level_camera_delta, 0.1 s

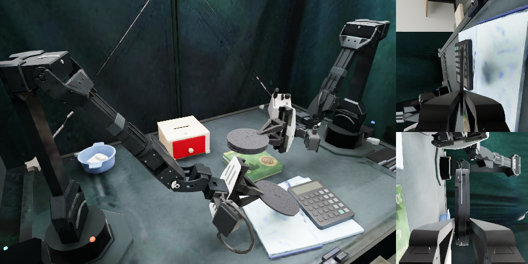R 185 376 661, -89 2 -45, -1 -100 -1, 17. L 141 419 462, 92 37 16, -36 93 -6, 3. Camera 509, 0 48 88, 100 1 0

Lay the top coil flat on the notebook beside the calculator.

R500500500500500500483 L500513502499500504497
